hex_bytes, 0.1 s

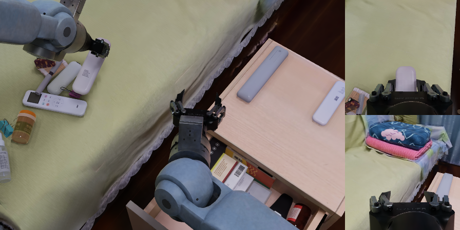R 62 816 526, 14 41 90, 99 -4 -14, 71. L -184 862 687, 16 86 49, 92 4 -38, 43. Camera 958, 0 87 50, 100 0 0

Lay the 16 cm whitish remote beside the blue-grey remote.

7E17517F68268267E24EE82E84E7C182D85A78FFFF
